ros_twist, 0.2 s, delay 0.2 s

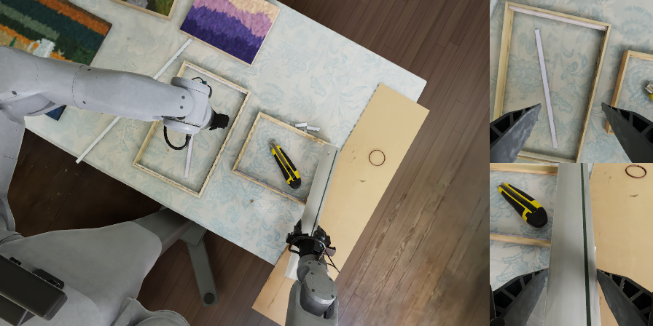R 294 -429 64, 55 12 -83, 20 -98 -1, 54. L 411 -11 152, 9 2 -100, 27 -96 0, 75. Camera 323 -180 960, 5 2 -100, 48 -87 0

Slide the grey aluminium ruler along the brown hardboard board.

right_twist: {linear: {x: -0.030, y: -0.138, z: -0.006}, angular: {x: -0.02, y: 0.04, z: -0.26}}
right_gripper: {position: 0.013}
left_twist: {linear: {x: 0.000, y: 0.000, z: 0.000}, angular: {x: 0.00, y: 0.00, z: 0.00}}
left_gripper: {position: 0.075}
